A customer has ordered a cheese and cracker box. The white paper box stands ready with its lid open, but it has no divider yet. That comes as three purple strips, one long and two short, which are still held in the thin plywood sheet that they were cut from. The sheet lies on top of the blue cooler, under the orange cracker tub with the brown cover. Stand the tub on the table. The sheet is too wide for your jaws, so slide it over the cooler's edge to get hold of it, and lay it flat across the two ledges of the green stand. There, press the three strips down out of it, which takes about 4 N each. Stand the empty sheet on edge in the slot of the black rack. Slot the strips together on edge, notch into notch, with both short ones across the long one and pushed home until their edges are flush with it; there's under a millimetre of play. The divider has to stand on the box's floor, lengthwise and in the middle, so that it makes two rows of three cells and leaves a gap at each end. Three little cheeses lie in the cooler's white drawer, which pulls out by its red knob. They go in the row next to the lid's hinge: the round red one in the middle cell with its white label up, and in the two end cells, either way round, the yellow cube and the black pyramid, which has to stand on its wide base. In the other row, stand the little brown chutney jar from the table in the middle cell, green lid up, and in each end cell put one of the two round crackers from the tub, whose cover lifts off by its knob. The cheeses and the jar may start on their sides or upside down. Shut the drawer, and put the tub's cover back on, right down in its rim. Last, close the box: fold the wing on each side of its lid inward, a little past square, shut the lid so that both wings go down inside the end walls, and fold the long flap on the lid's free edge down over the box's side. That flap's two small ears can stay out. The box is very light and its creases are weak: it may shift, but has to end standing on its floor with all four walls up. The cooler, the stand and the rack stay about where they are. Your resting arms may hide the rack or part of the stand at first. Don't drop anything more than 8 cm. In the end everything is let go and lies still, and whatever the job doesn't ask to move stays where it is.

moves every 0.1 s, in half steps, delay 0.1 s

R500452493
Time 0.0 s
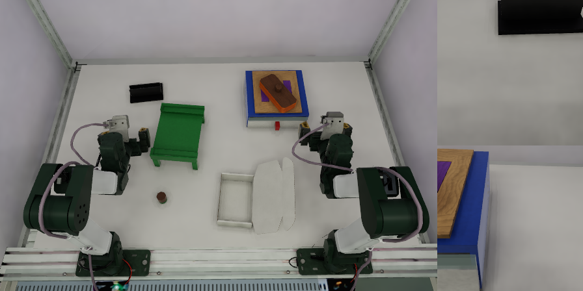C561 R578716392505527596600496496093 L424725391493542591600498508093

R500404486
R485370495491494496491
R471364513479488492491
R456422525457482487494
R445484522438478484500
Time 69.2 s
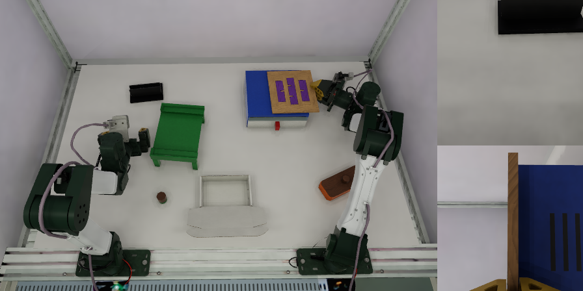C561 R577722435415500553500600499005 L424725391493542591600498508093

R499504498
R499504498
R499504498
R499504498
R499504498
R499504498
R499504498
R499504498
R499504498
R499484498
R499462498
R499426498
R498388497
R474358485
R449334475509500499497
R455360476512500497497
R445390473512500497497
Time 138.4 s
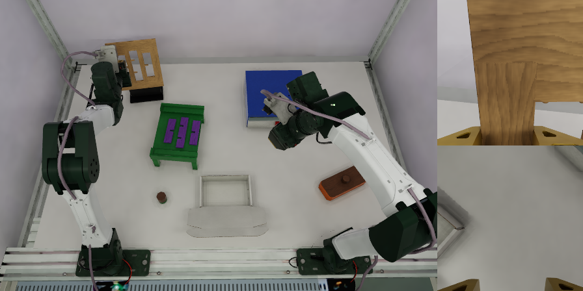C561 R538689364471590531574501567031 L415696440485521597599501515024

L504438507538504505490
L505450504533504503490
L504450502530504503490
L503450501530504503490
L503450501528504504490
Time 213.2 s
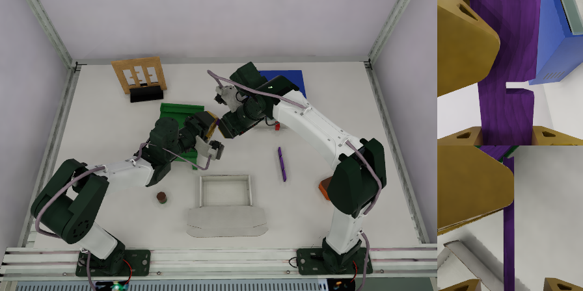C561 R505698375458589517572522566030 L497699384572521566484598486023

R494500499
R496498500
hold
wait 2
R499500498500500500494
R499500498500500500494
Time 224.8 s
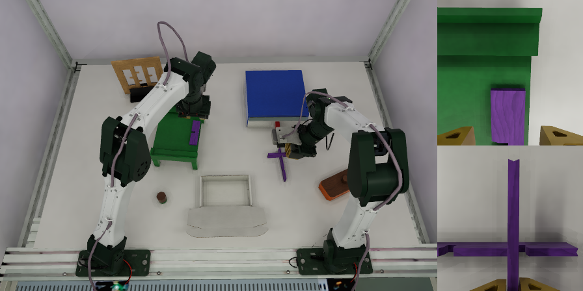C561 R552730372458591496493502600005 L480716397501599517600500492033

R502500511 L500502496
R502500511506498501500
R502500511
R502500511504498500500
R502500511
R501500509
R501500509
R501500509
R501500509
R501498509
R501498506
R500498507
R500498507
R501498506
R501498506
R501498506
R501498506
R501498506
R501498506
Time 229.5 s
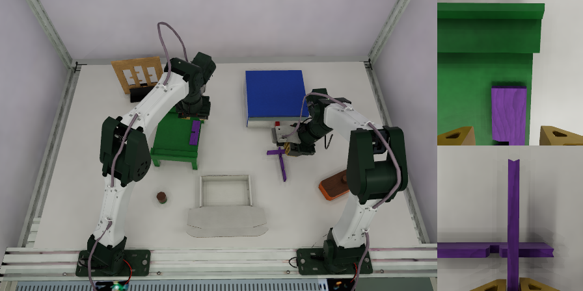C561 R552733375457590500492496600005 L480716396501599516600500492033

R503514482494500499500
R503514482494500499500
R503514482494500499500
R503514482494500499500
R503514482493500500500
R503514482494500499500
R502510485
R502508487
R503506489
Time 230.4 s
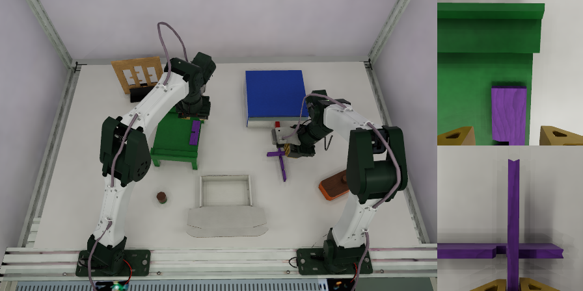C561 R552733374458591499492497600005 L480716396501599516600500492033

R503506489
R503506489
R503506489
R503506489
R501506490
R501502494
hold
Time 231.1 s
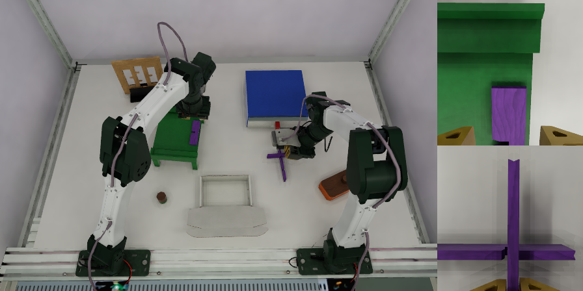C561 R552735373458591498492499600005 L480716396501599516600500492033

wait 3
R500504500
R500510500
R500514500
R501516502
R501520502
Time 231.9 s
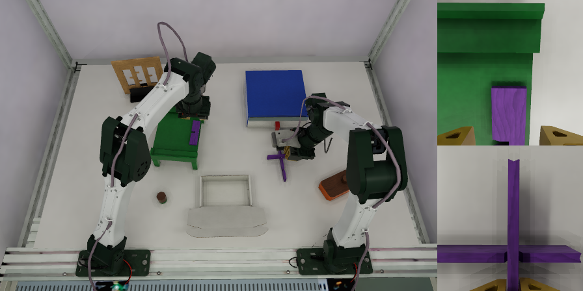C561 R552736373458591498492498600005 L480716396501599516600500492033

R501522502
R501518502
R501514502
R501508502
R502508499
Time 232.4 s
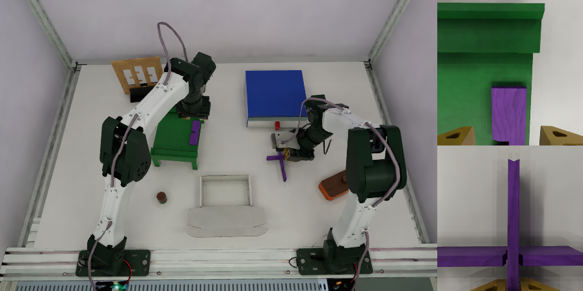C561 R552737373458591499492498600005 L480716396501599516600500492033

R502508499
R502508499
R502506499
R502506499
R502508499
R502508499
R502506499
R502506499
R502508499
R502506499
R502506499
R502506499
R502508499
R502506499
R502506499
R502506499
R502506499
R502506499
R502506499
R502506499
R502504499
R502504499
hold
R502504499497500499520
R500504500497500499520
R500502500500500500514
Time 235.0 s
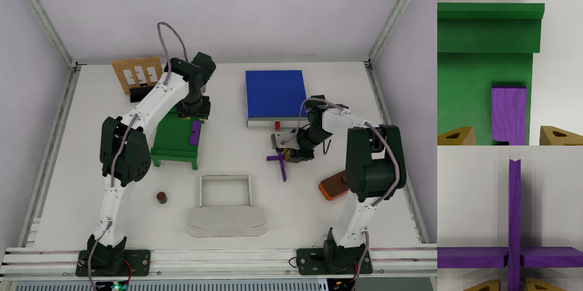C561 R552739373458591498492499600023 L480716396501599516600500492033

hold
R501496502
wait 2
R501496502
R500496500
R500496500
R500496500
R499496503
R499494503
R499494503
R499496503
R498496501
R498494501
R499494503
R501496502
R498496501
R498496501
R498496501
R498494501
R498494501
R500496500
R500496500
R498496501
R498494501
R499494503
R499494503
R499494503
R499494503
R499494503
R499494503
R499494503
R498488501 L500512500496502500500
R498480501 L499524498491502501500
R498474501 L501536497486502500500
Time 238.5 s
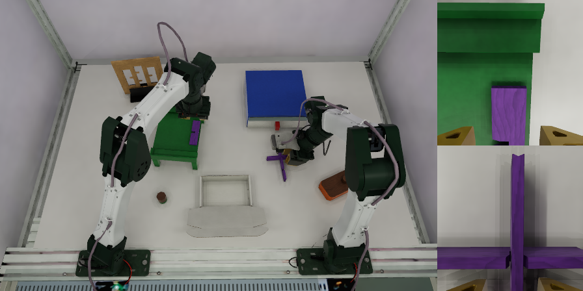C561 R552739373458591498492499600024 L480716396501599516600500492033

R498468501 L501546497482504502500
R499460503 L500548500485504502500
R500456504 L498538504491502501500
R499446503 L497524507
R500440500 L497522507
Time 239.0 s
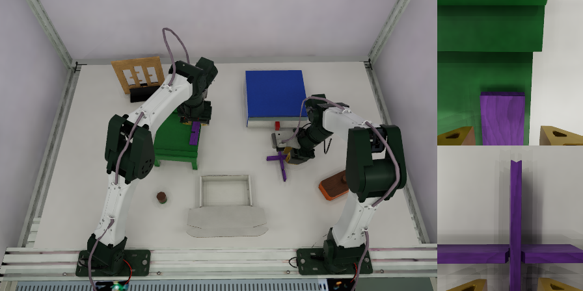C561 R552736373458591498492499600024 L480722395500600509600500491033

R500440500 L497526507
R499452498 L495524508
R500458496 L497518511
R500462493 L498514513
R500460496 L498512513
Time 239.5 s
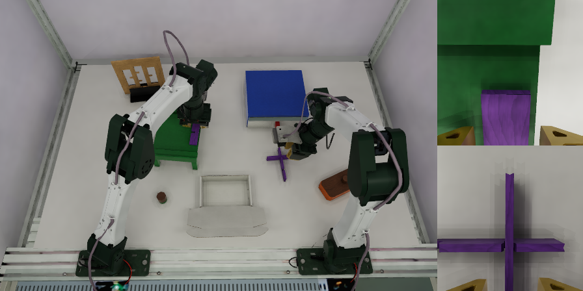C561 R552730373458591498492499600024 L480724394499600507600501491033

R499458498 L500512512
R499458498 L498512513
R501460497 L497512511
R501462497 L497512511
R501468497 L499512510
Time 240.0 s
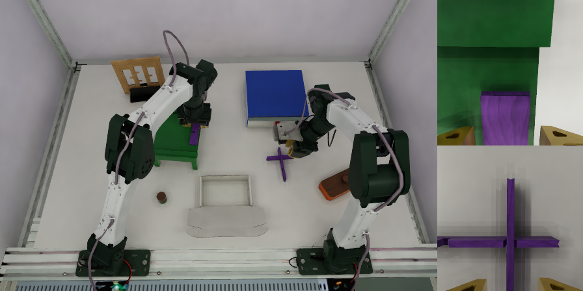C561 R552726373458591498492499600024 L480724394499600507600501491033

R499472498 L499512510
R500476500 L499512510
R500478500 L499512510
R500478500 L500510512
R500478500 L500510512
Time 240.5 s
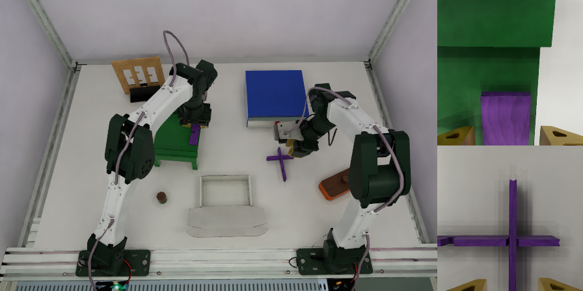C561 R552726373458591497492500600024 L480724394500600507600501491033

R500478500 L499510510
R500478500 L499510510
R500478500 L499510510
R499480503 L498510508
R499486503 L498510508
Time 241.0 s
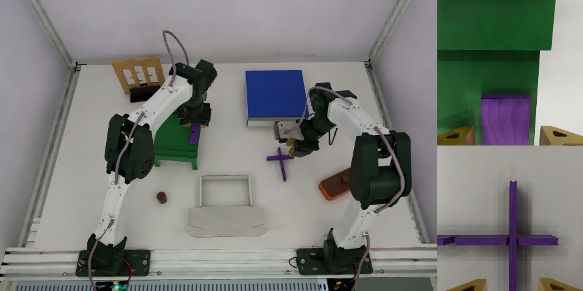C561 R552723373458591498492498600024 L480724394500600507600501492033

R500496500 L498510508
L500510507
L500510507
L500510507
L499510506
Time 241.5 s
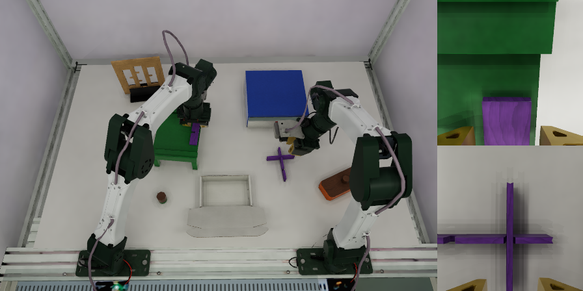C561 R552723373458591498492498600024 L480724395500600508600500491033

L499510506
L500510504
L500510504
L500510504
L500510504
L500510504
L500510504
L499508503
L499504503
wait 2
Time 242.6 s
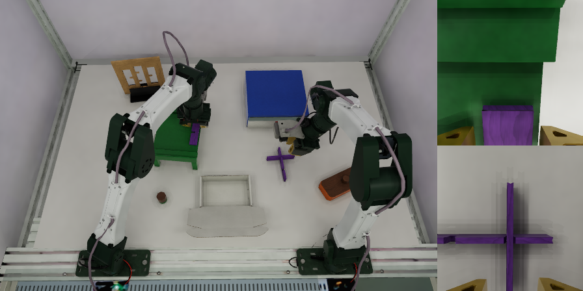C561 R552723373458591498492498600024 L480725395500600507600500491033

L501500502500500500495
L501500502500500500495
L501500502500500500490
L501500502500500500490
L499500503500500500490
L499500503500500500490
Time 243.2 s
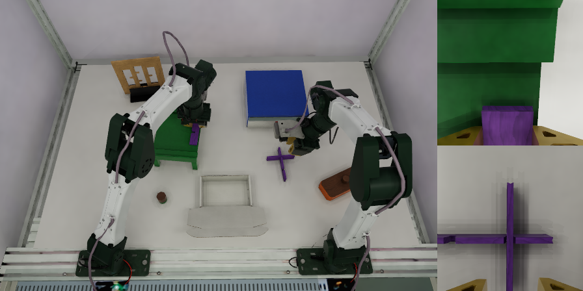C561 R552723373458591498492498600024 L480725395501600507600500491023

L499500503500500500495
L499500503500500500495
L499500503500500500495
L499500503500500500505
hold
hold
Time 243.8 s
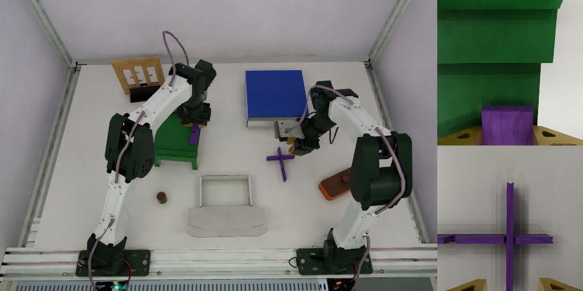C561 R552723373458591498492498600024 L480725395501600507600500491023

hold
hold
hold
L500476500503500501500
L500452500506500501500
L501424497518498496500
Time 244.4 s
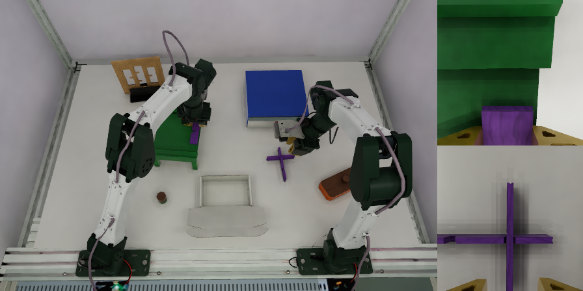C561 R552723373458591498492498600024 L481724397502600508600499491023

L498402489528496492500
L498408485527496490500
L507396489533490477500
L516398495537484465500
L519416486534480456500
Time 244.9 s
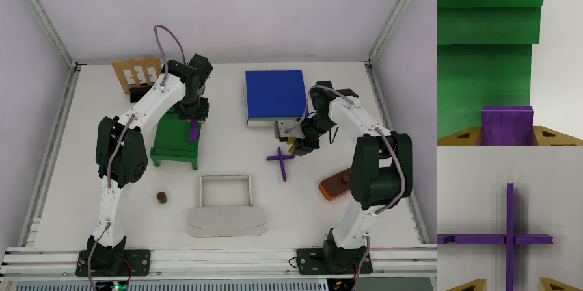C561 R552723373458591498492498600024 L479715394507598517600494492023

L529422487530478446500
L535426492529476440500
L537426498528474435500
L537426496527474434500
L539422495527476434500
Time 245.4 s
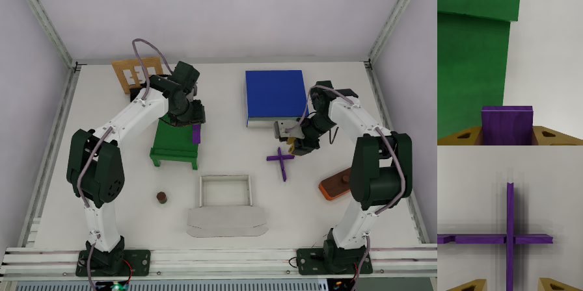C561 R552723373458591498492498600024 L481711389529591529595469504023

L540416496529476433500
L541414498529478433500
L538412497528478431500
L537412496528478431500
R480478505496514500506 L536410497528478431500
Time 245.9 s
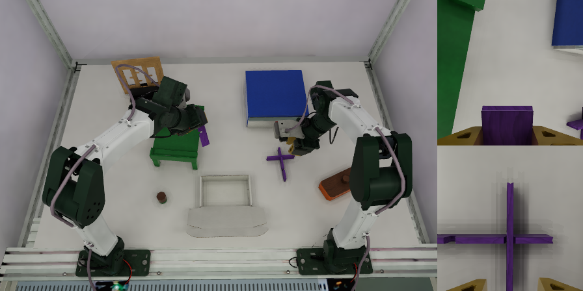C561 R552723373458591498492498600024 L485708386549576541580441514023

R460458511492528503506 L535408495529480433500
R457454515492528503500 L531410500528484443500
R444440520493534504500 L531408497529486444500
R439432519492540505500 L534406493528486443500
R448440515494536506500 L527412490526488451500
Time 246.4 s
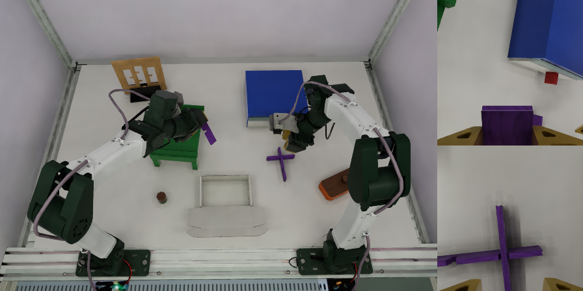C561 R546717375457590500508504600029 L487705385560559554559422519023

R444434516494538506500 L531408485526488446500
R441430515493544507500 L533404484528488443500
R447438517494536506500 L525410484528488450500
R443434519494540506500 L522408486528486447500
R442432520493544504500 L520400487531484443500
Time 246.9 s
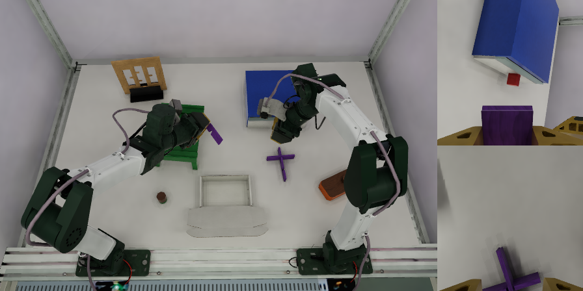C561 R537707377455589505528509595029 L491702383567543560540410519023

R451440519495538503500 L515404486531484451500
R445440522495540503500 L515414491526484455500
R445444522490544504500 L517420497525484456500
R452454521492538503500 L512430497522486463500
R446456524489540502500 L512456500514490473500
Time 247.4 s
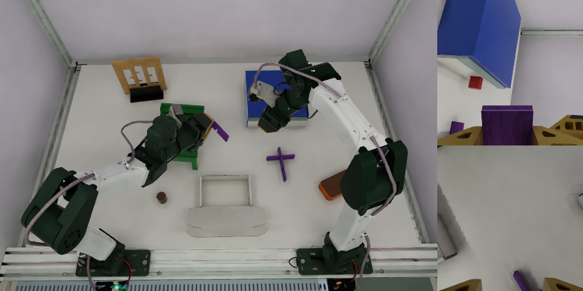C561 R527693380454588513548513587029 L494698382569525568521403515023

R445462525487544501500 L509476504508492483500
R452472525488538500500 L508480502508494486500
R441474515489538502500 L510484501505496490500
R438482506488538500500 L513482502506496491500
R440488506491534501500 L513478502508498490500
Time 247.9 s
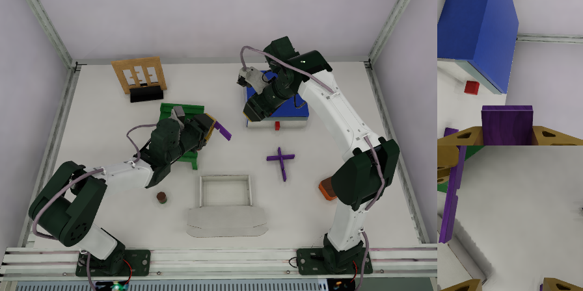C561 R518685381456588515565520574029 L495703383567527569520404518023

R444502501496524500500 L512468500510498489500
R457514499497518499500 L509454499513498487500
R460518499502514499500 L511446498515498486500
R464518503503510498500 L509444499515498486500
R466516507507508500500 L509444499515498486500
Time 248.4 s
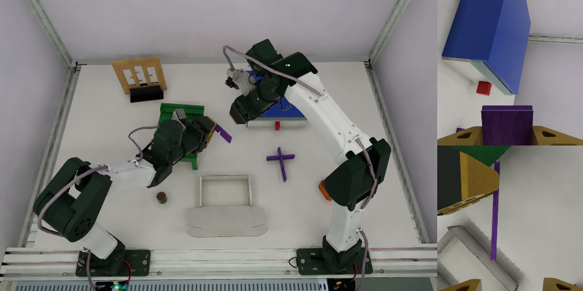C561 R511687376458590513571523566029 L496705383567530568522405520023

R468506513511506503500 L509444499515498486500
R470508512511504503500 L509446499515498486500
R469500510512504504500 L509446499515498486500
R469498510513504506500 L508448497513498487500
R468496508513502506500 L506452499511498488500
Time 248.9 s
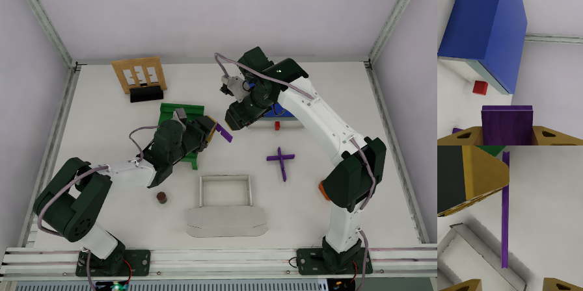C561 R509690375460591512573523565029 L496704383567528569520404519023

R470490509516502507500 L506454499511498488500
R473484514516502507500 L506454499511498488500
R477480516516502507500 L506454499513498490500
R480480517516502507500 L506454499513498490500
R480480517516502507500 L504454500513498490500
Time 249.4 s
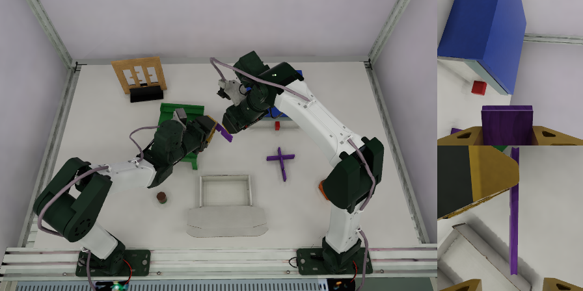C561 R508692374461591512573523565029 L496704383567528569520404520023

R480480517516502507500 L504454500513498490500
R480480517516502507500 L504454500513498490500
R480480517516502507500 L504454500513498490500
R483482515514502508500 L504454500513498490500
R489486512510502505500 L504454500513498490500
R494492509507502503500 L503456498511498491500
R495498508 L502462499509500492500
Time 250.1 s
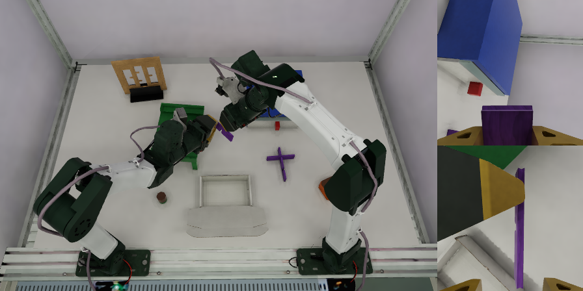C561 R506689375458589517573522565029 L497703383567525570519403517023

R496498505 L499470498507500493500
R496500505 L499480498504500495500
R496500505 L499484498
R495500503 L499488498
R495500503 L499486498
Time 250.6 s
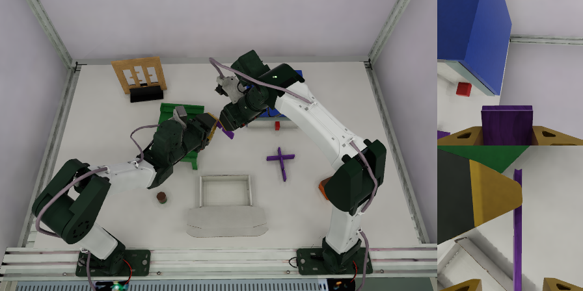C561 R506689375458589518573521565029 L497700383567523570516403516023

R496500505 L499486498
R498500504 L499486498
R498500504 L499488498
R498500504 L499486498
R498500504 L499488498
R498500504 L499490498
R498500504 L499490498
L499490498
L499490498
L499490498
L499490498
L499492498
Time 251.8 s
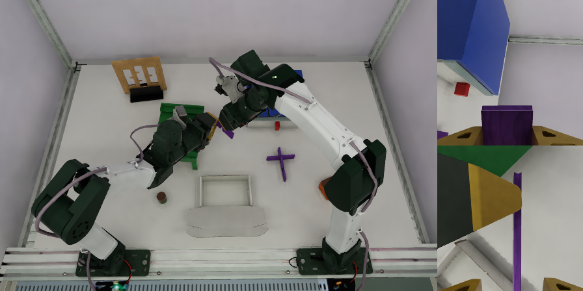C561 R505689376458589518573521565029 L497699383567522571516402515023

L500496500
hold
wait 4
R497512499
R496522500
R494528501
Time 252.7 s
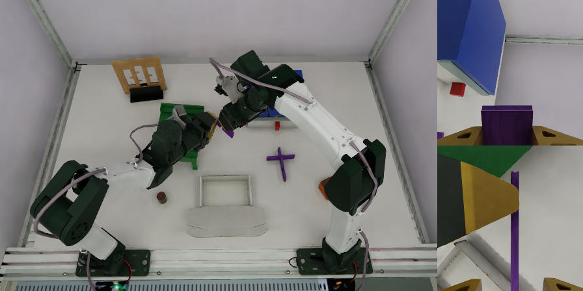C561 R505691376458589518573521565029 L497699383568521571515402514023

R494522501
R493512504
R493510504
R494506501
R494504499
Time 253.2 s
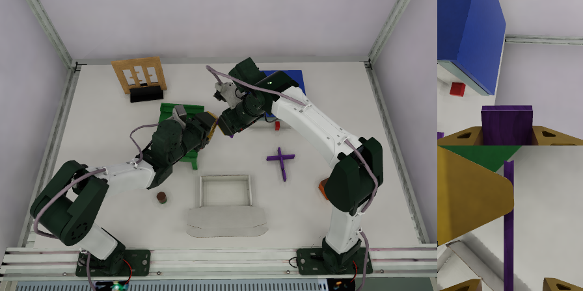C561 R505696376459589517573521565029 L497699383568521571515402514023

R494504499
R494506499
R496504500
hold
R497496502
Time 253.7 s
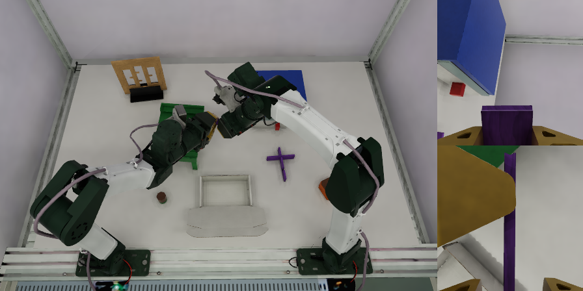C561 R504698375458589517572521566029 L497699383568521571515402514023

R497494499
R499496498
R499496498
R499496498
R499494498
R499494498
R499494498
R499494498
R499494498
R499494498
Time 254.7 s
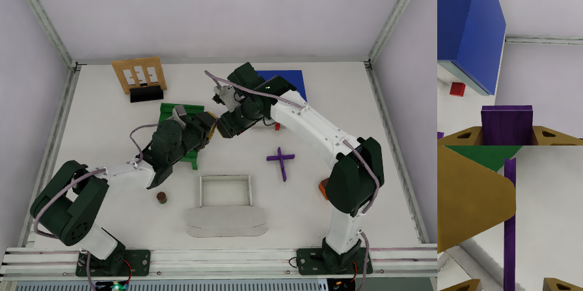C561 R504698376458589518572521566029 L497699383568521571515402514023

R500496500
hold
hold
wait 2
R500498500500500500494
R500498500500500500494
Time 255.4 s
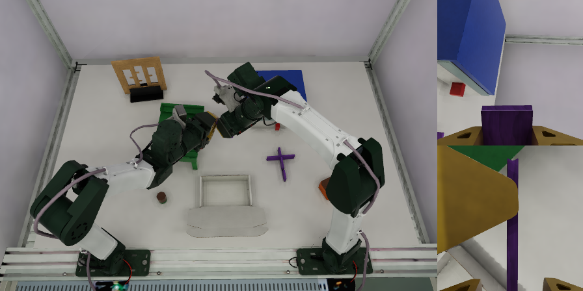C561 R504698375458589518573521565028 L497699383568521571515402514023

R500498500500500500488
R500498500500500500488
R500498500500500500489
R500498500500500500492
R500498500500500500494
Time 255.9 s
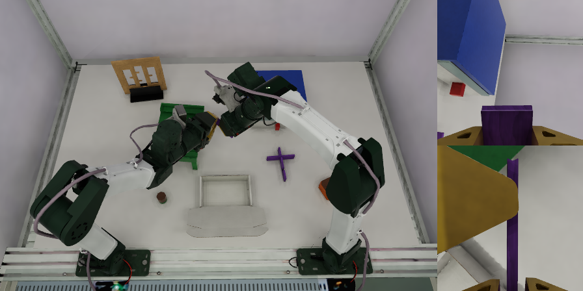C561 R504698375458589518573521565006 L497699383568521571515402514023

R500498500500500500495
hold
hold
hold
R500500500500500500504
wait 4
L500500500500500500515
L500500500500500500515
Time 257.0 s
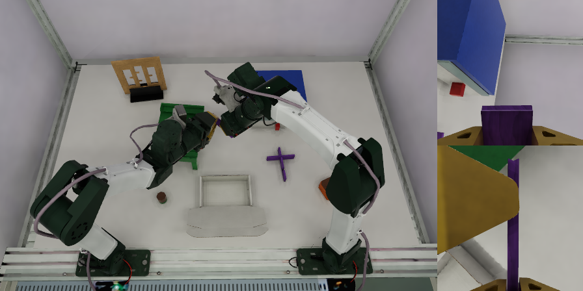C561 R504698375458589518573521565005 L497699383568521571515402514027

L499500498500500500510
hold
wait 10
R525500517 L477494479
R548500536500496500500 L456488459
R543500532 L461486460
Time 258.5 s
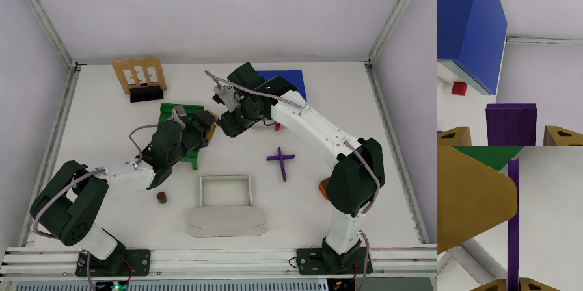C561 R505698376458589519573521565005 L495699381567522571516402515037

R554506518502486499500 L447480467499502503500
R550516493502472499500 L435492472496504509500
R552522477502462499500 L420508465492506514500
R569530467503454498500 L425516459492514529507
R572532460505448497500 L435528456488522541507
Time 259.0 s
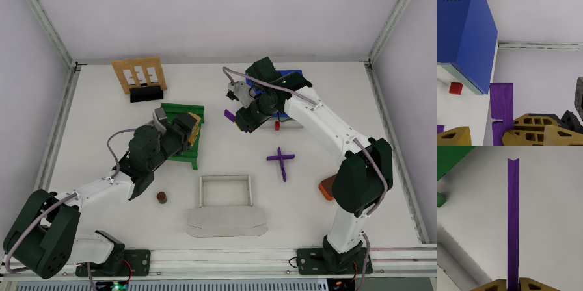C561 R517699379459589519567516573004 L481691377566519573515402511040

R575538454505442497500 L444542455485528552500
R572536453506438499500 L451544455483530555500
R573538450506436499500 L459534457484532557500
R574540445504434500500 L461528456485534556500
R575540442504434500500 L457530454484534554500
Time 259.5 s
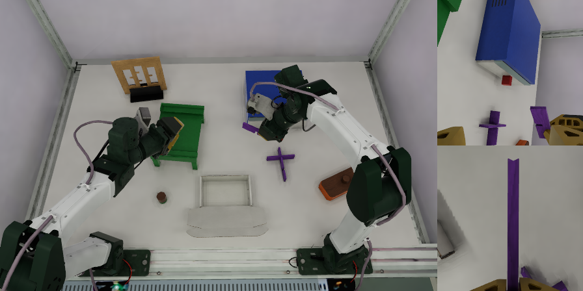C561 R533705374459590513543506590004 L470695373564542564544411514043

R574538440504434500500 L453532451484532554500
R573540439503434501500 L452532450483532553500
R570540435503434501500 L454530449483532553500
R561556439499440503500 L453530451483532553500
R553568441498444504500 L452534452481530552500
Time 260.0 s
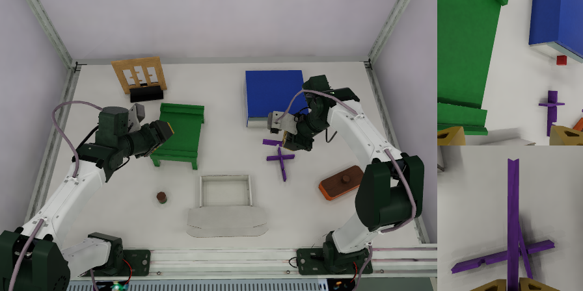C561 R549711368461592506511498599005 L462697368557563553570429509043

R531556451494458506500 L460532459483522541500
R511560465495472508500 L454532460484520543500
R496568479496482509500 L449528459484520546500
R494574483495490510500 L441524461483522553500
R494570490495494510500 L436524462484524554500
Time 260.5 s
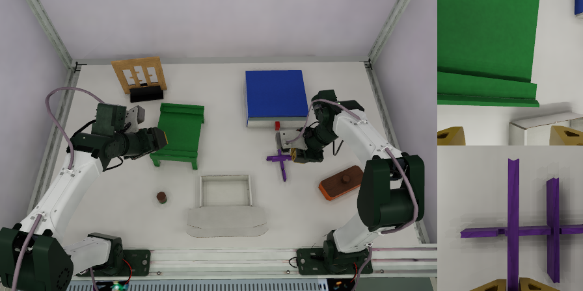C561 R553722362462593501494497600005 L455700364545578543586449503043

R493550493493496511500 L434526458483524555500
R492538491490496511500 L432528455481524557500
R494528487489496509500 L447522460482518544500
R494526483487498510500 L450518461483516541500
R495524480485498509500 L453516463484516538500
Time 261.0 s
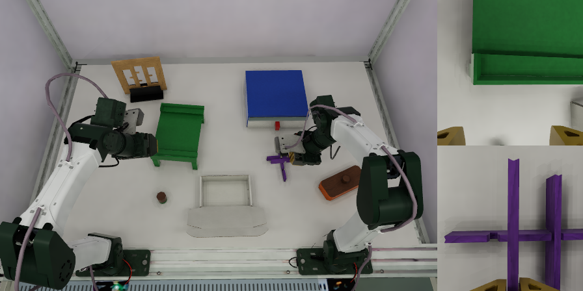C561 R553725364462592504493493600005 L447703361528589536596473494043

R495524477485498509500 L455512465483514537500
R495526477485498509500 L465508470485512528500
R495526477485498509500 L469508470485510526500
R495526477485498509500 L471508469487510525500
R494524475485498509500 L469508470485510526500
